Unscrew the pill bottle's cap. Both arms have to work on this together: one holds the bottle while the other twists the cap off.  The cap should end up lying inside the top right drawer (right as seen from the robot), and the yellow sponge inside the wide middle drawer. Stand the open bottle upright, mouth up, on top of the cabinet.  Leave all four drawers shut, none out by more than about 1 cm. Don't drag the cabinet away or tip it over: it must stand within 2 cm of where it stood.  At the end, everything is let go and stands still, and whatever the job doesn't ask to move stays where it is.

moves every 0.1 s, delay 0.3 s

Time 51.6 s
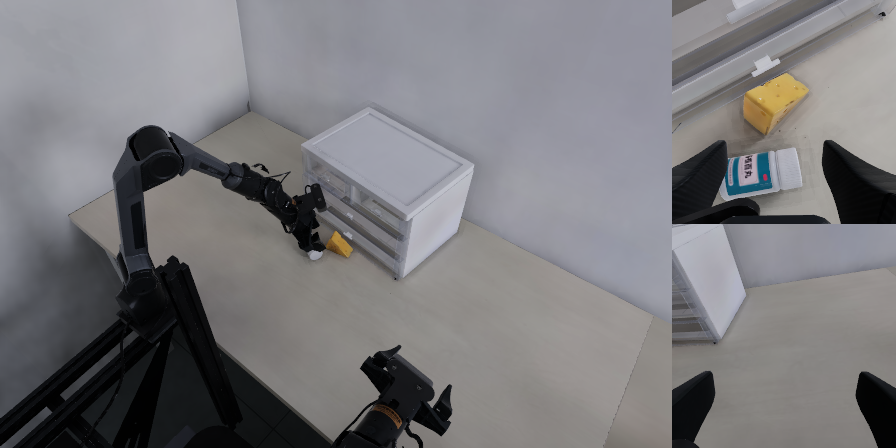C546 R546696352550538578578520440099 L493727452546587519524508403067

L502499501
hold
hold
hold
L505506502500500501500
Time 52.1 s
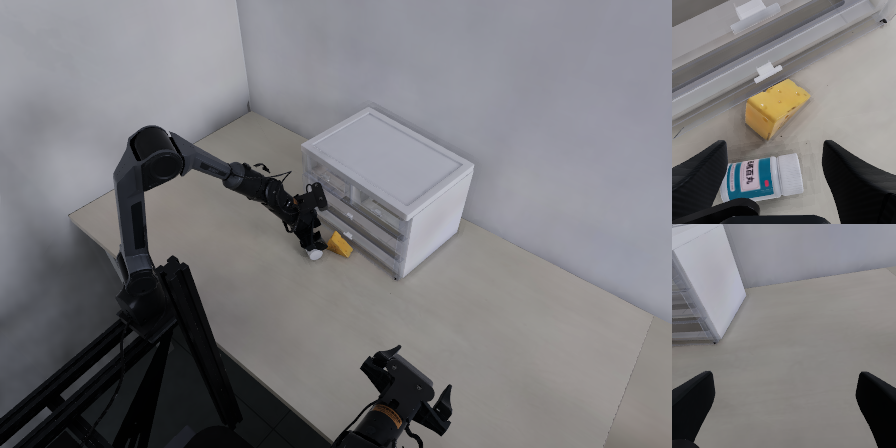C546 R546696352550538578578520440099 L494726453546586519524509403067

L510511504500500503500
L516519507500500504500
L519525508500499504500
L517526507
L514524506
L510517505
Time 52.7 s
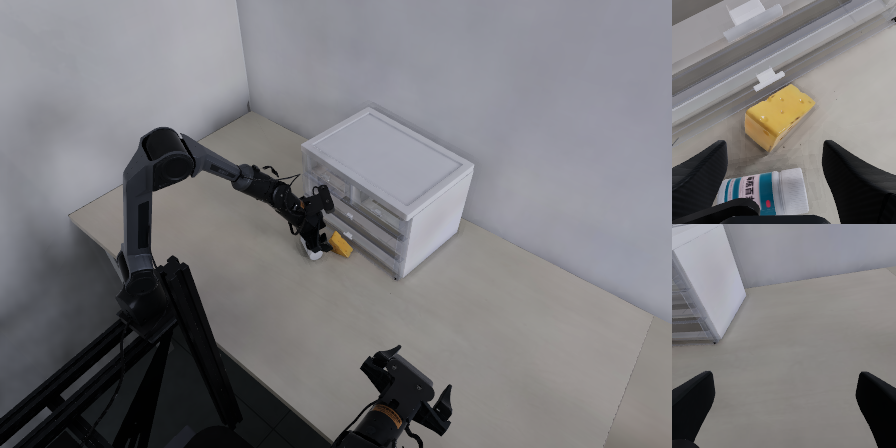C546 R546696352550538578578520440099 L498730454544588520524510403067

L507511503
L505505499
L503501495500501500500
L503499488500501501500
L502499484500502502500
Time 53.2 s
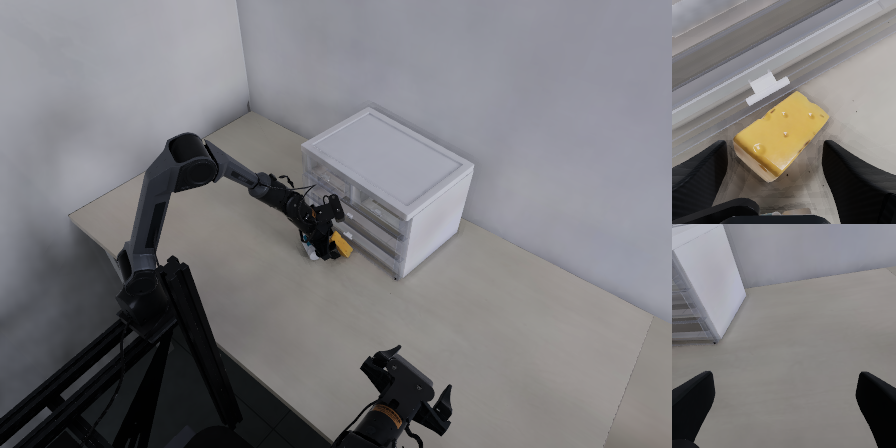C546 R546696352550538578578520440099 L502739456542589520524510404067

L501499481499502503500
L500499479499502503500
L499499479498502503500
L498498478499502504500
L496498482499502504500
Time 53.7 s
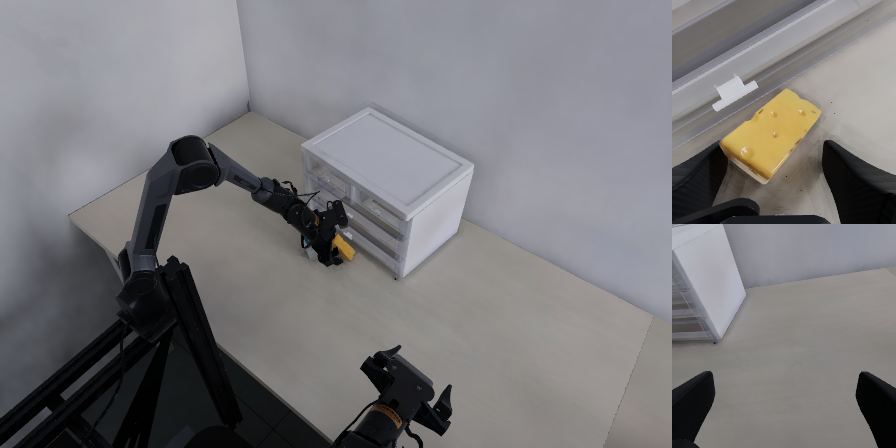C546 R546696352550538578578520440099 L504740450541589519522511403067

L495498485499501503500
L495499491
L495499495
L494499497
L494499498
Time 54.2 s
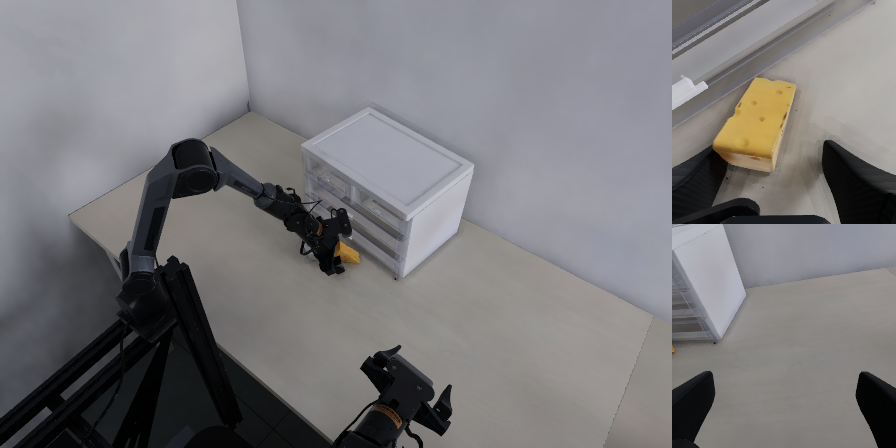C546 R546696352550538578578520440099 L505739445539590518519511402067

L494499498
L494499498
L495499498
L497500499
hold
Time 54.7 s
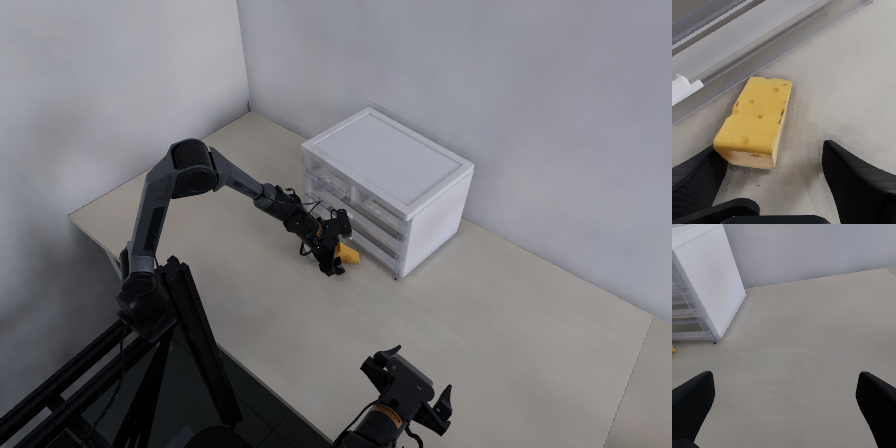C546 R546696352550538578578520440099 L505739444539591518519511402067

hold
hold
L501500503500501500494
L504500506501503500494
L508501510501505499500
L514502513501506498500
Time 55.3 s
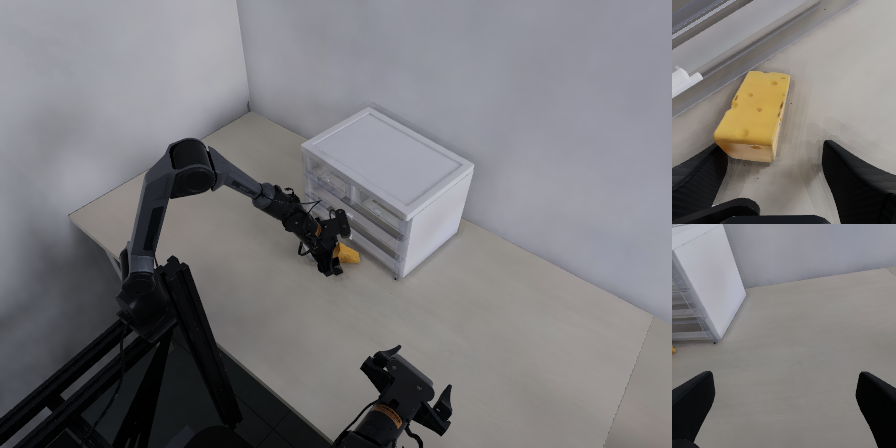C546 R546696352550538578578520440099 L504739444538591517519510402066

L514503514501505498500
L513504511501504498500
L508504507
L505503505
R500492504498499502460 L504503505500500499460
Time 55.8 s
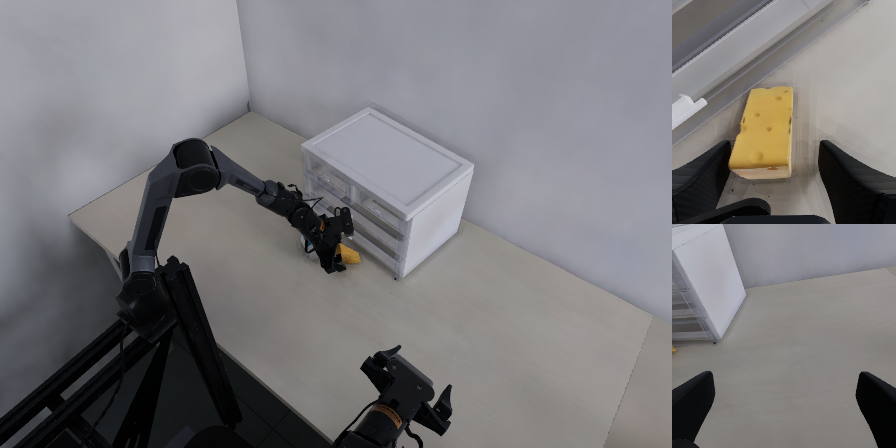C546 R546696352550538578578520440099 L507739446540590515511512401061

R499484509497498504460 L504502505500499499460
R500466523493497508471 L503502505500499499471
R500452535491496511490 L503502505500499499490
R501449550489496512500 L503501504500499500494
R501453559488498512500 L502501503500500500494
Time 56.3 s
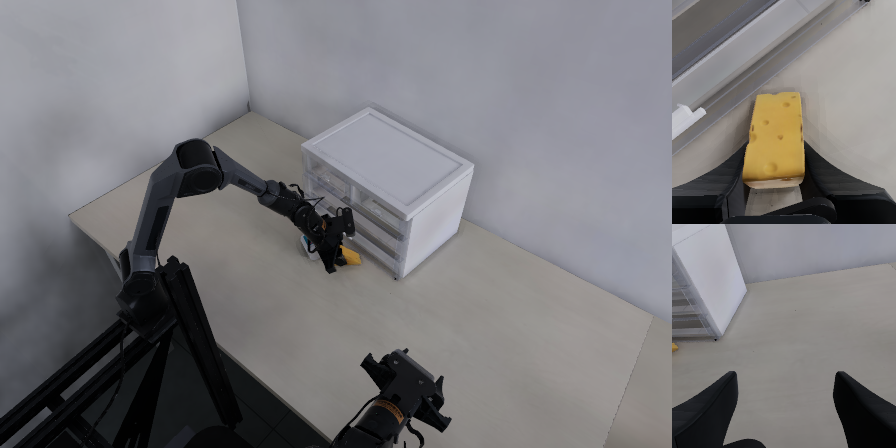C546 R546694353548542577578519440062 L508740447541590515509512401027

R502464565487500509500 L501501502500500500494
R502472569487501506500 L499501501500500500504
R497484572488501505500 L496495499
R494491574489501503500 L493488498
R489500574490502502500 L485474495
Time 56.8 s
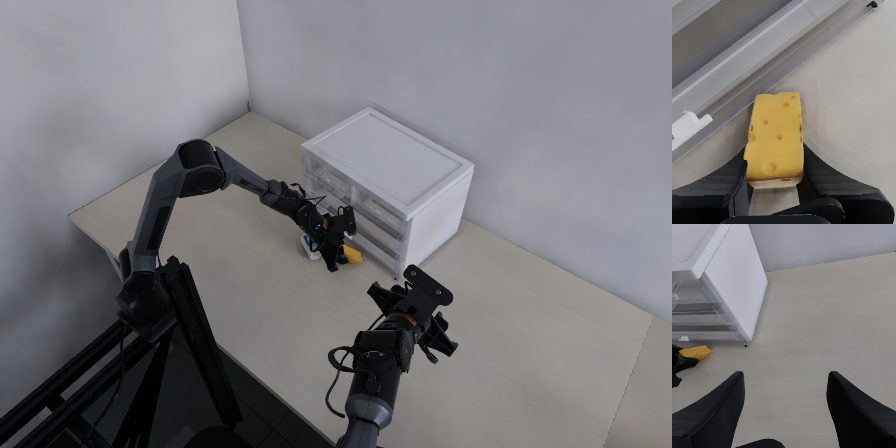C546 R546676375536561570577523441056 L509740448541590515510512401025

R486506573491502501500 L477461494
R481512571492503499500 L468454501499495500500
R478518569493503498500 L463452510499490499500
R474524565494504497500 L455454523498482499500
R472528561494504497500 L449456532497476498500
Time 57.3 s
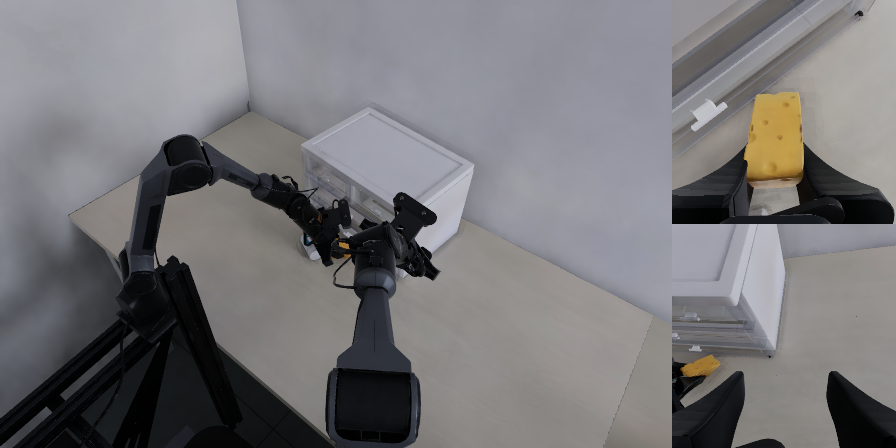C546 R542677406533574558575517437056 L505732447542589515511511401025

R469533556495504496500 L445458537496472497500
R466536553496504496500 L444460539497471497500
R464541547498504495500 L447461542497471497500
R462543543498504494500 L450461546498470497500
R462545537499504494500 L451461547499470497500
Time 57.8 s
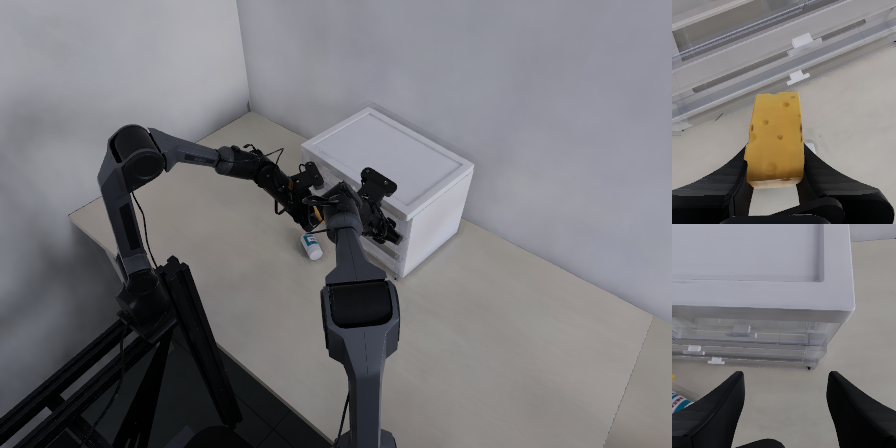C546 R529690433537579550573508433056 L488713458540588524539508408025

R462545532500504494500 L453458546500470496500
R471535522500503495500 L462465535501477497500
R480524515501503495500 L471473525501483497500
R491509508501502497500 L484484512501491499500
R499499505502502498500 L492490504501495499500
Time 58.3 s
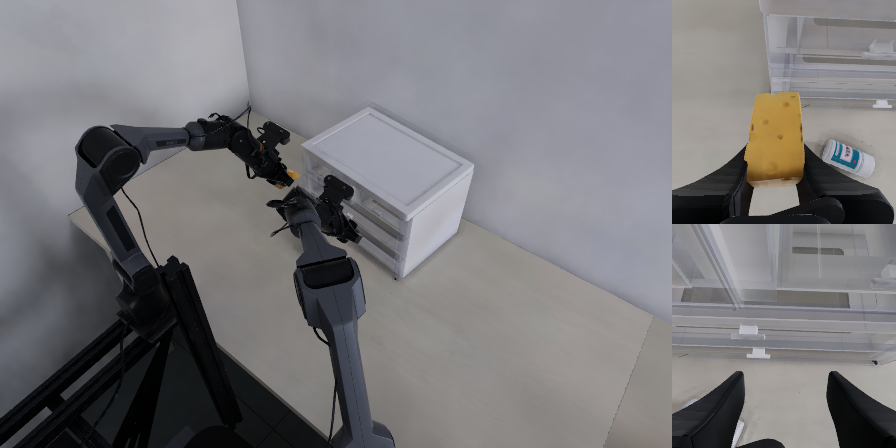C546 R512711449543578546572502430056 L469698477531588537574503432024

R503494503 L497493501
R503494502 L498494500
R503494502 L499494499
R503495501 L499494499
R502496501 L499495499
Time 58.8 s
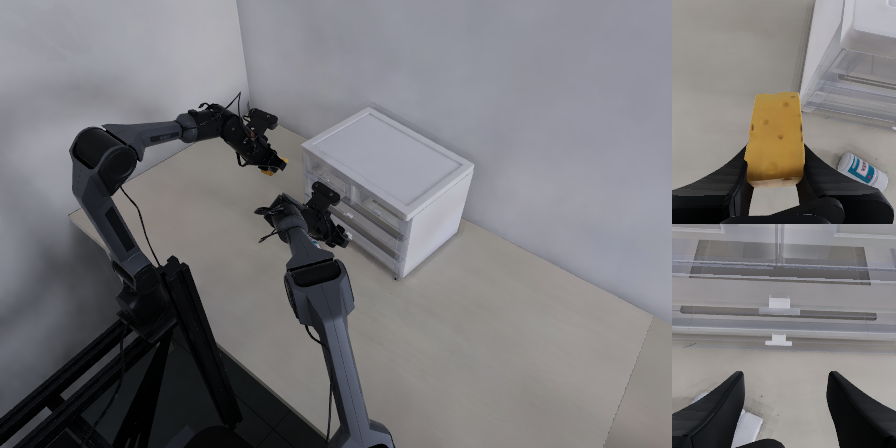C546 R508716451545577545571500430056 L464694482527587541581502442024

R502497501 L499497500
hold
hold
hold
hold
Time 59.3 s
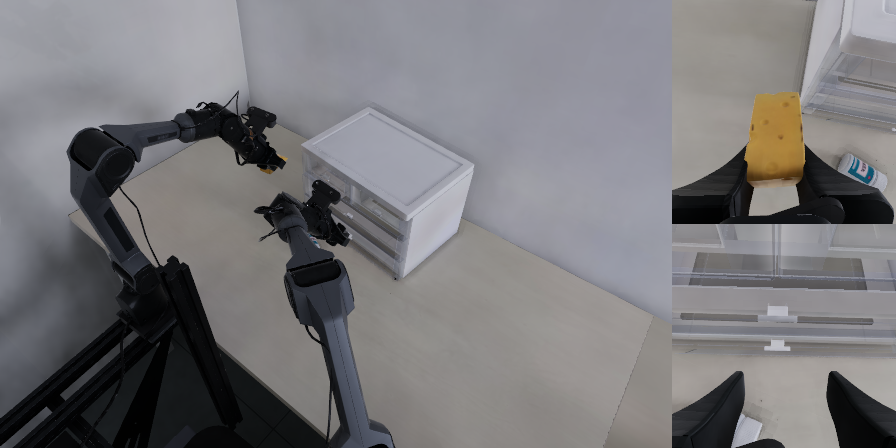C546 R508715452546576546570500429056 L464693482527587542581502442024

R503500504
R507500509
R513500517
R518500521
R517501519
R515502514
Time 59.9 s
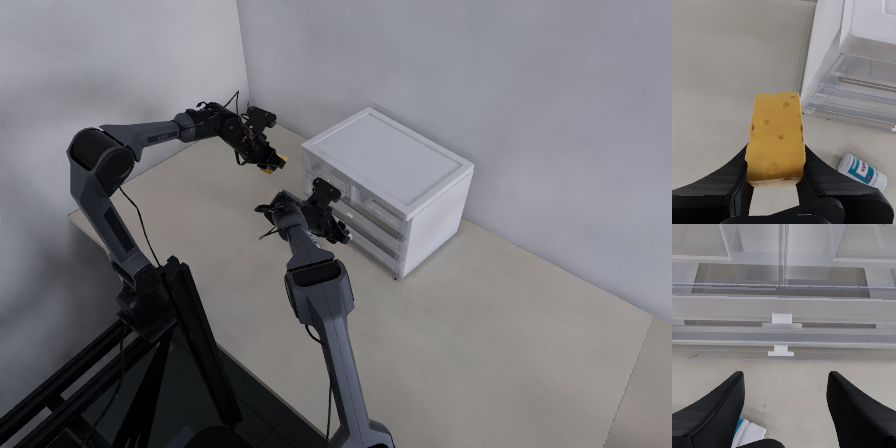C546 R509714454546575547570501429056 L464693482527587542581502442024

R510503509
R506503506
R503503503
R502503501
R503502501499500501460
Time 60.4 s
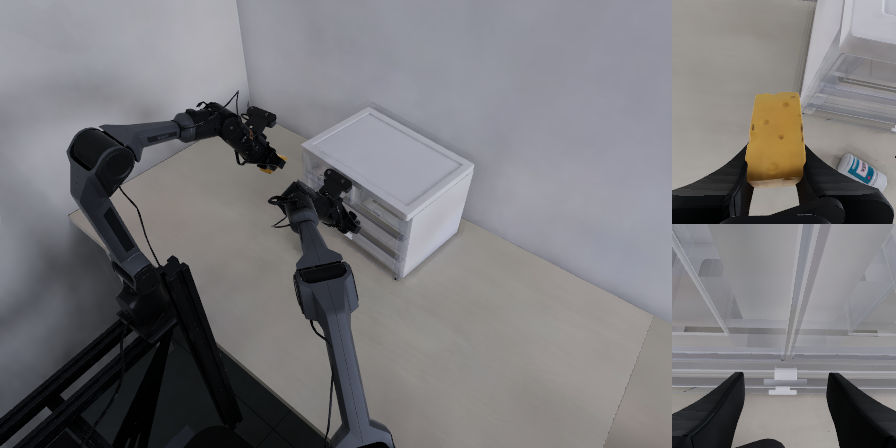C546 R515714461547575546570500428056 L464693482527587542581502442024

R503502501499500501460
R503502501499500501472
R502501501500500500486
R502501501500500500486
R502501501500500500486
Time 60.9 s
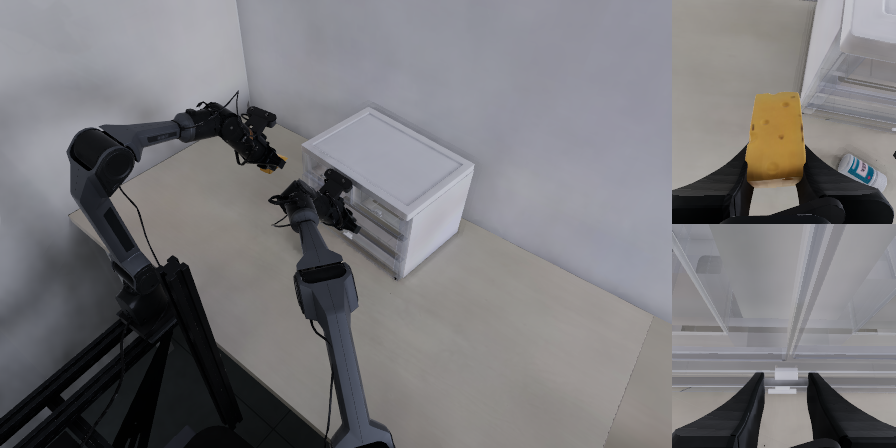C546 R515714461547576545570499428028 L464693482527587542581502442024

R498501497
R495501493
R485502484
R475502475
R467502468
R461502464
R459502463 L505502496499502501500
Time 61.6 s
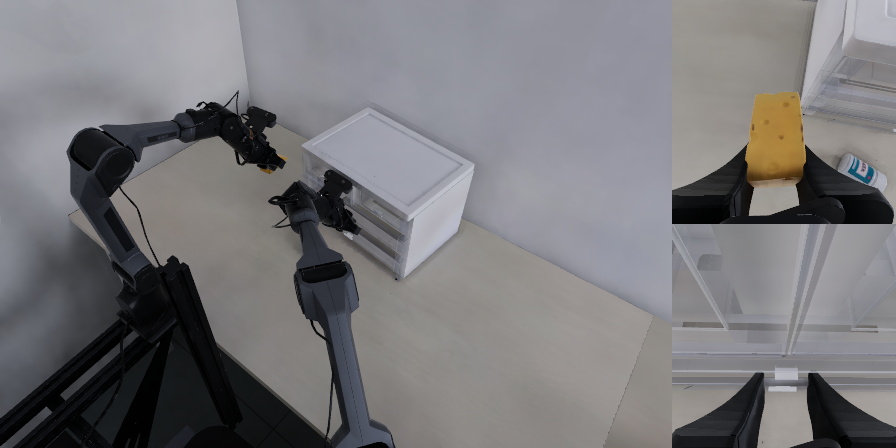C546 R514714459546576546570500429028 L464693482527587542581502442024

R458502462 L510503492499504501500
R459502462 L522506483498509502500
R460502463 L532510476497513503500
R467501470 L538514472496516504500
R474501476 L539517470495516504500
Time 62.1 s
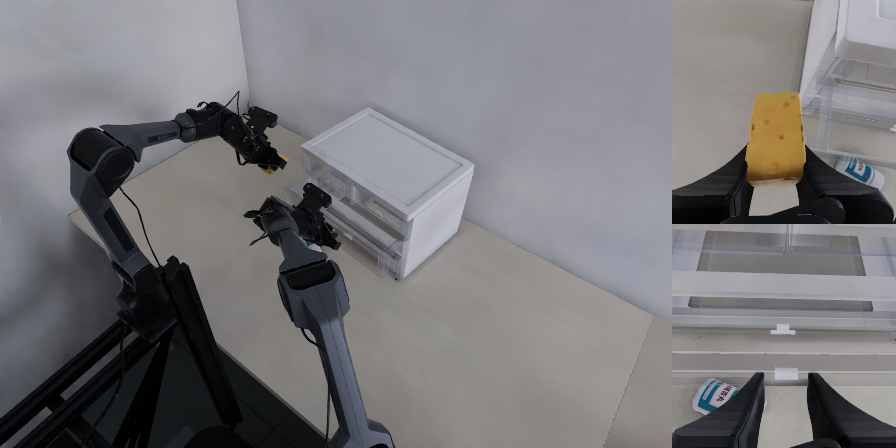C546 R502714447546576546570500429028 L465693480528587541580502440024

R483501484 L532515475495513503500
R488501489 L524512480496509502500
R491501492 L513509488497505501500
R492501493 L507507493498503501500
R492501493 L503506496
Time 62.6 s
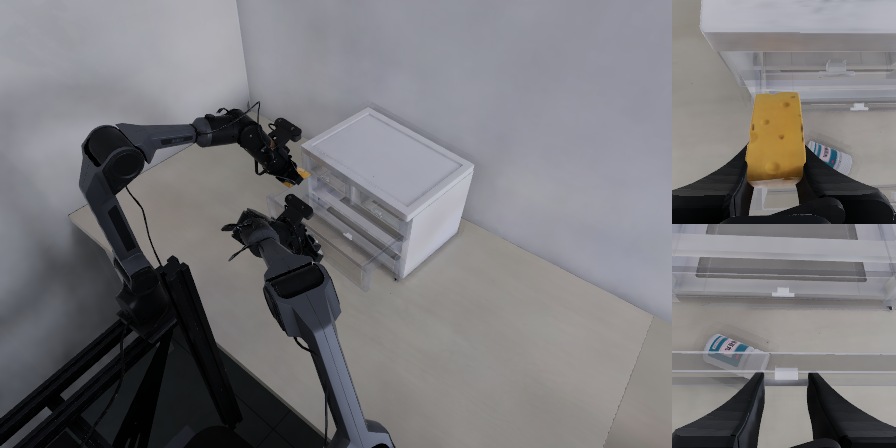C546 R494714439547576545570500429028 L478695471532589533567503426024

R493501495 L503506497
R496501497 L503507497
R498500499 L503506497
L502505497
L501503498
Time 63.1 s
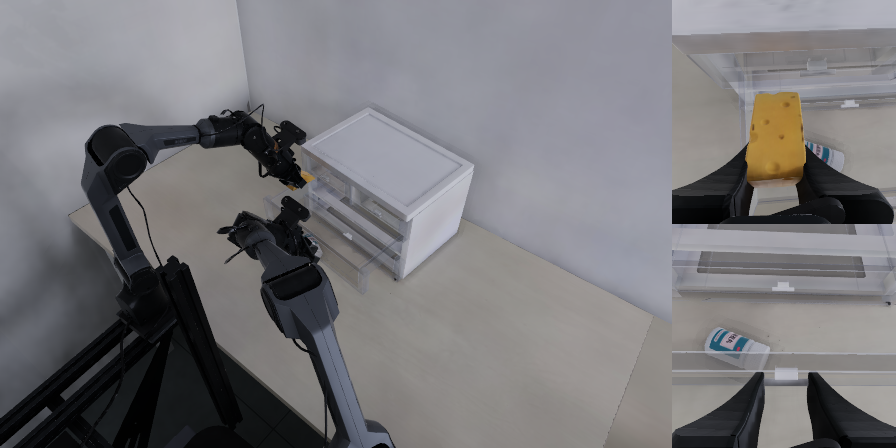C546 R492714438547576546570500428028 L480696470532589531565503424024

hold
hold
hold
L502506498
L504511496
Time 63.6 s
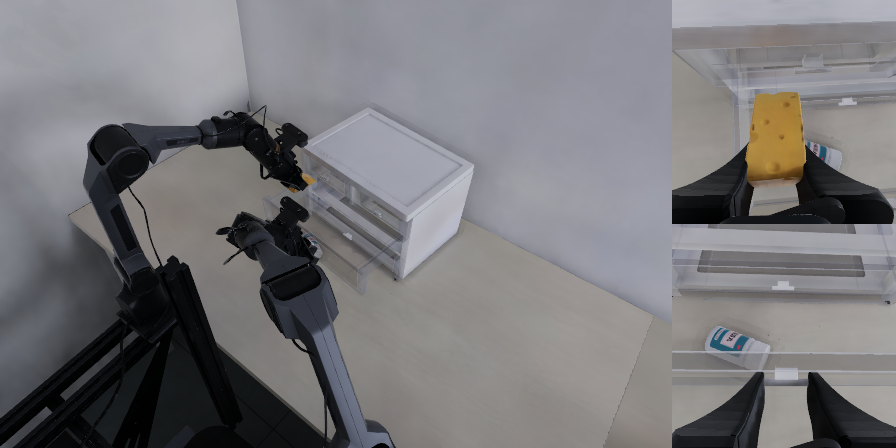C546 R492714437547575546570500428028 L480697469532590530564503423024

L507522492
L509531489500499500500
L510534489
L509533491
L506528496
L503524499
L501518501
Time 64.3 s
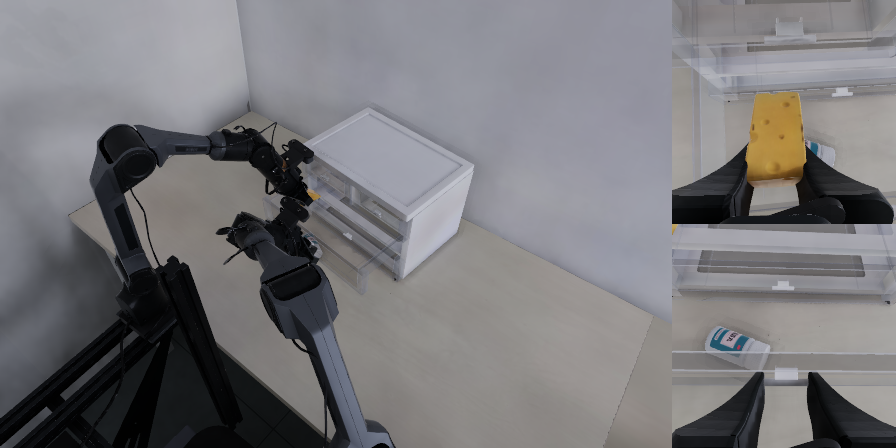C546 R492714437547575546570500428028 L484708463531591528564502423024

L501513502
L500507502
L500504502
L499502501501500500529
L499502501501500500529
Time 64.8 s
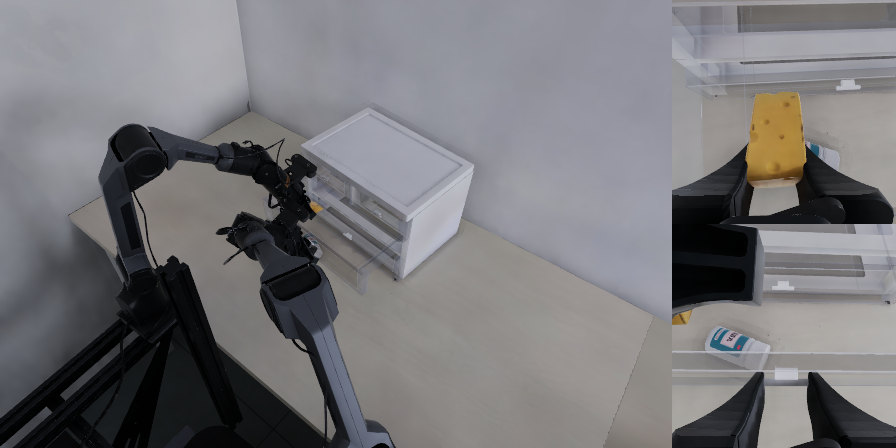C546 R492714437547575546570500428028 L484715463531591529564502424024

L499502501501500500518
hold
hold
hold
hold
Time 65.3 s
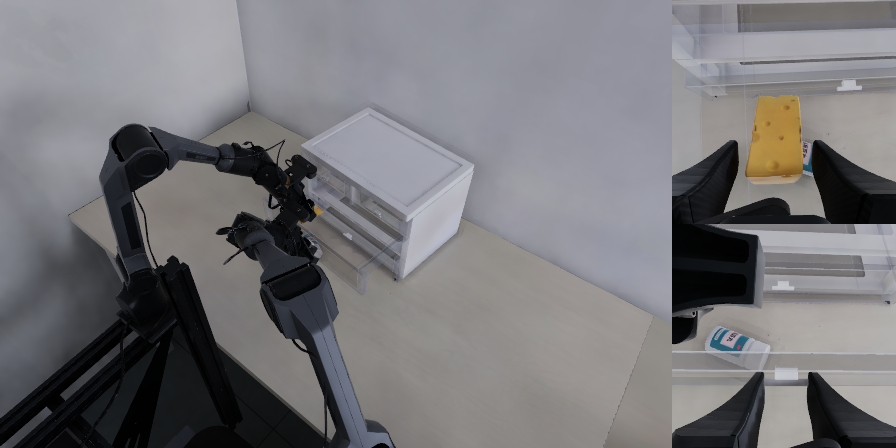C546 R492714437547575546570500428028 L485716463531590529564502424052

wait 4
L500494500
L500489501
L497475504
L494462507
L488451514501499498500
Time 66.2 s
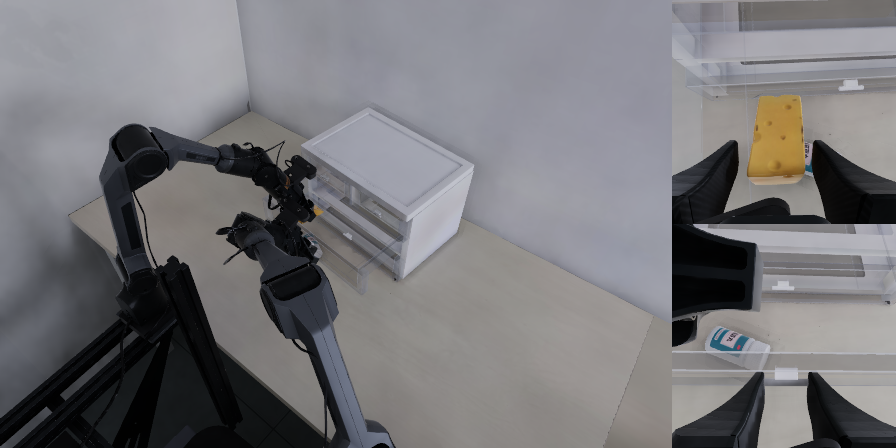C546 R492714437547575546570500428028 L484716463531590529564503424052

L482449520501498497500
R503500503 L472456525502497496500
R507500507 L465463527504495495500
R516500515 L468474523504495495500
R524499523 L473482517503496495500
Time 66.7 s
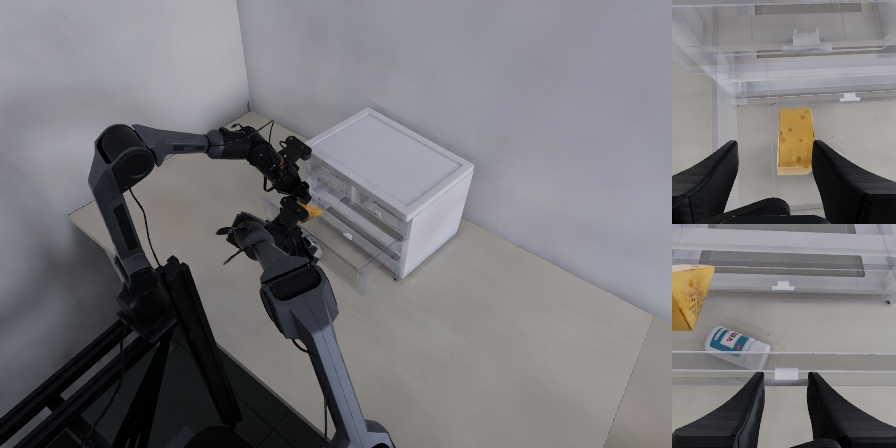C546 R492714437547575546570500428028 L481703468532590531565503424052

R532499530 L484490508502498497500
R537499533 L493493503501499497500
R538499534 L498494501
R537499534 L500494500
R535499531 L500493500
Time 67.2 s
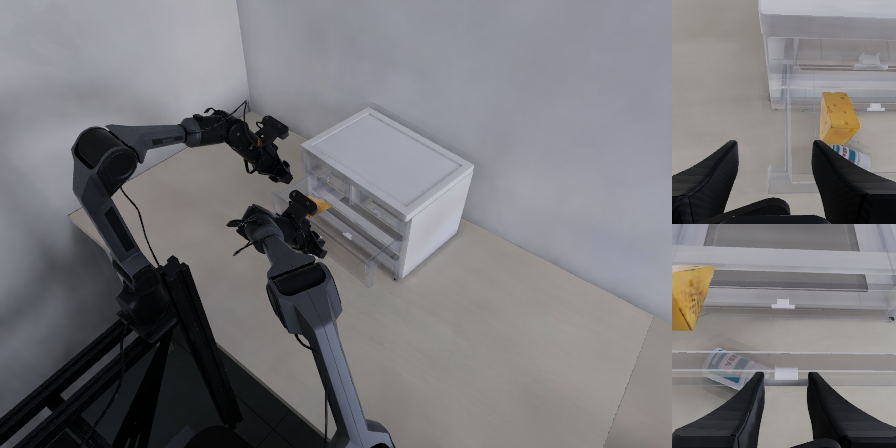C546 R499714445548575545569500428028 L470696476534587536569503428052

R532499528 L500493500
R526499522 L500495500
R522500518 L500497501
R516500512
R512500508
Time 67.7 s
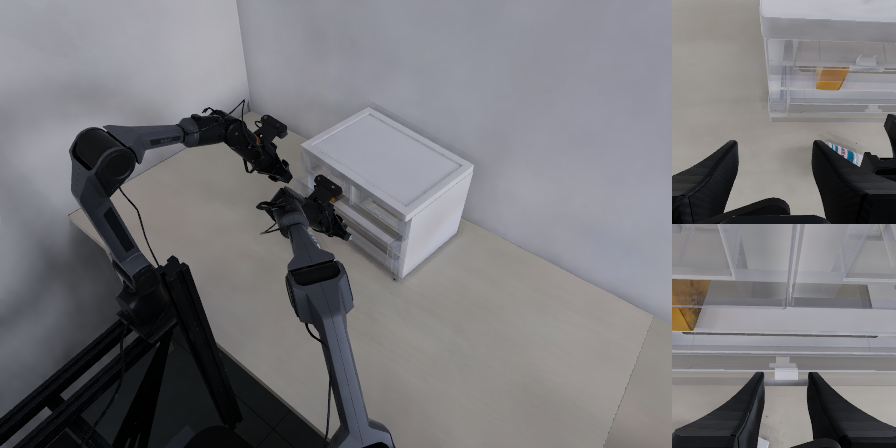C546 R511714457548575545569500428028 L471695476535586536569502428052

R507500503499499501522
R505500501499499501522
R505500501499500501516
R506500501
R506499501
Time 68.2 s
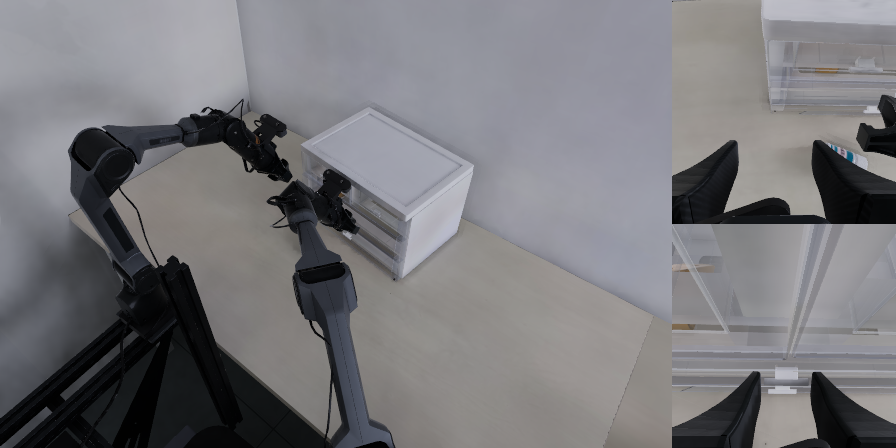C546 R515715461547576545570499428047 L471695476535586536569502428052

R506498501
R506498500
R506497500
R505497500
R505497501
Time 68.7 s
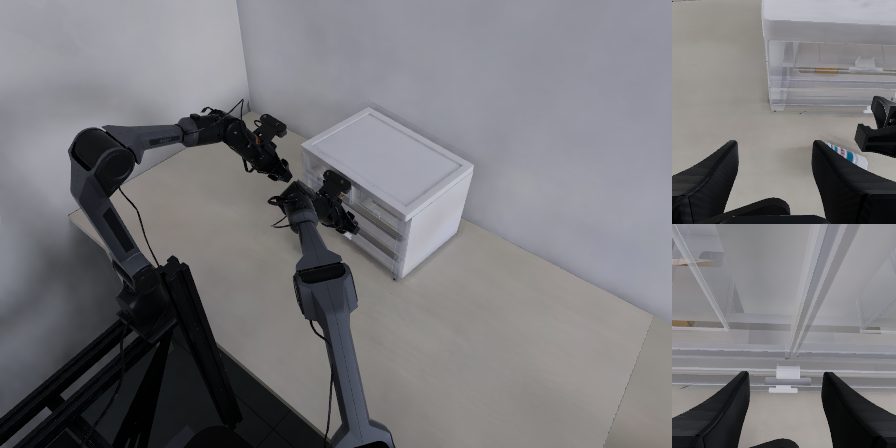C546 R515715461547576545570499429049 L471695476535586536569502428052

R505498501
R504498501
R504498501
R504498500
R504498500
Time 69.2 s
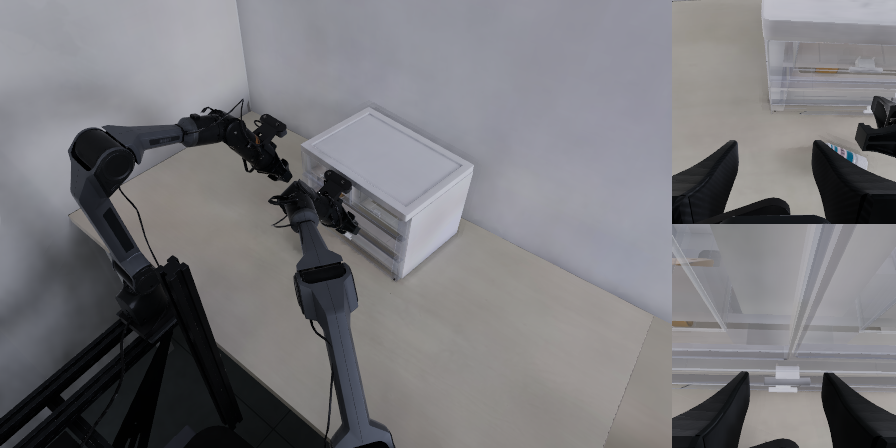C546 R515716461546577544570500428049 L471695476535586536569502428052

R503498501
R503498500
R503498500
R503499501
R502499500
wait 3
R495497496 L502502498501504503506
R490495491 L504505496502508505506
R489486481501500500506 L508511492504518510500
R486480473501499500506 L511519488506526515500
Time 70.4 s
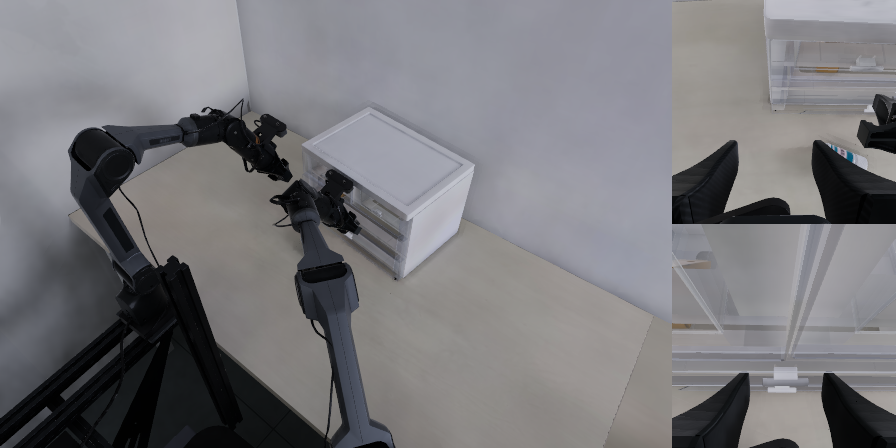C546 R516715461546577544569499428049 L471695476536586537569502428053

R497471464 L513525484507532519500
R511462457 L513528481507535521500
R522462452 L512528480507536522500
R527466449501498503500 L511528480507537522500
R525475444500498503500 L510528480507538521500
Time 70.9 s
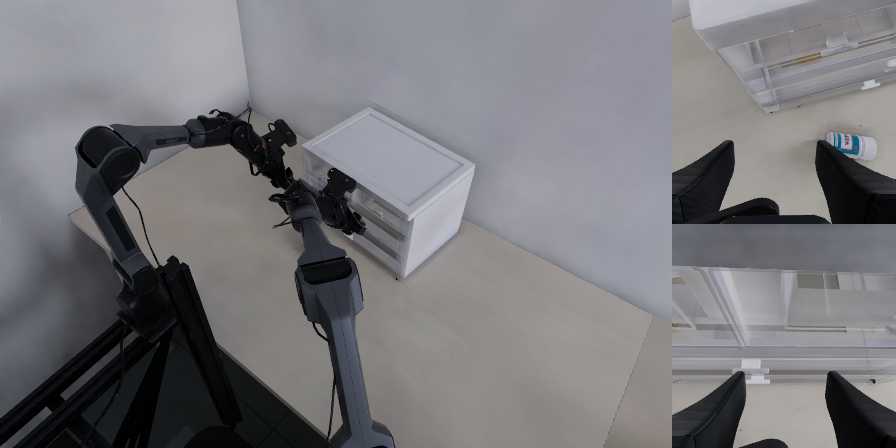C546 R519705451549575544569497428055 L474698474535587534546516413057

R522481442500498503500 L509528480507538521500
R512489454499497502500 L508527479506538520500
R505495466499497502500 L507527479506538520500
R495502483499496502500 L506527479506538520500
R490506493499496502500 L505527478506539520500
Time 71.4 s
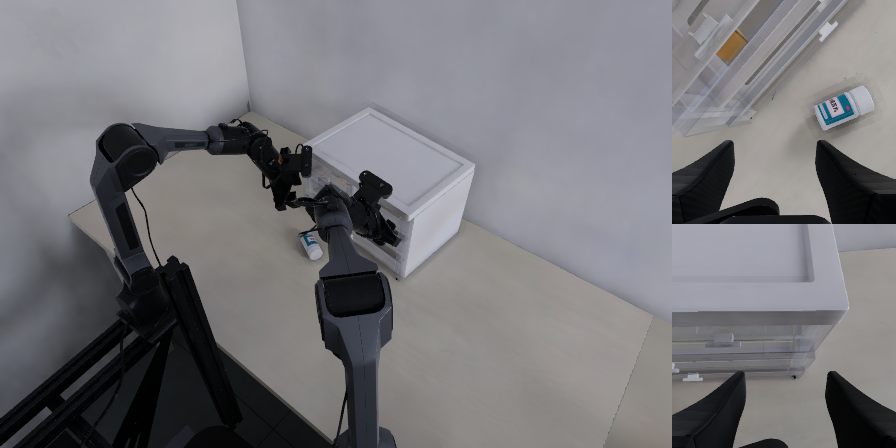C546 R535690429549575544567499426055 L479706469529591528492532406057

R486507500499497502500 L504527478505539519500
R486507501499497502500 L503527478505539519500
R486507501499497502500 L502526479504538518500
R486507501499497502500 L501525480504537518500
R488506501499498502500 L499521483503530515500
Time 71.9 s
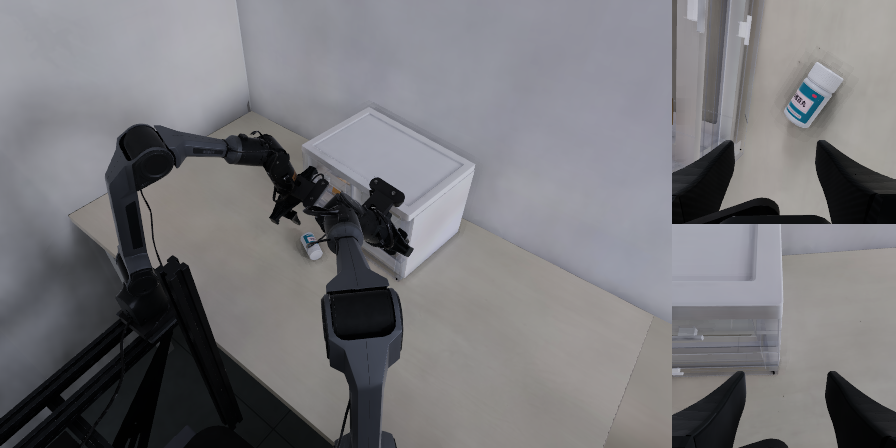C546 R539687422549575545568500426055 L484713463523595523440532427057

R490505501 L497517486502523512500
R493505500 L495512491500513509500
R497504500 L494509494500506507500
R499503500 L494507496499503505500
R500503500 L493507496499501505500
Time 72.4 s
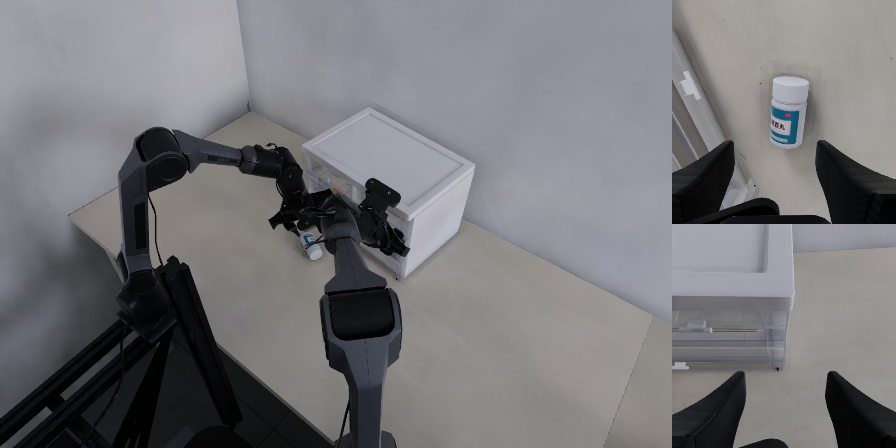C546 R536688422547575546569500428055 L488719458518596520411525462057

L493507496499501505500
L493507497499501505500
L494506497499501504500
L496504498
L498502498
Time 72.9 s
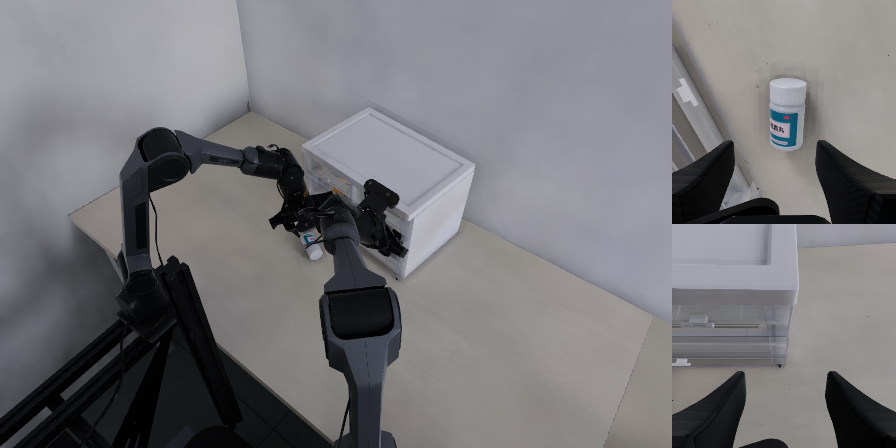C546 R536689422547576545569500428055 L487720458516597520410522464057

hold
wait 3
L500508501
L500516503500498500500
L501527504
L503535507500497499500
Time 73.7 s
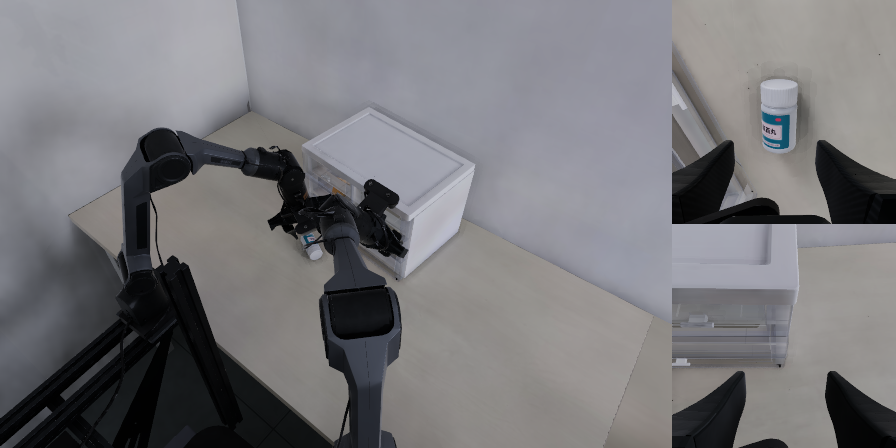C546 R536689422547576545569500428055 L487721457514597519409520464057

L506535508501497498500
L507532508501498498500
L506522507501498498500
L505515507
L503507506501498498500
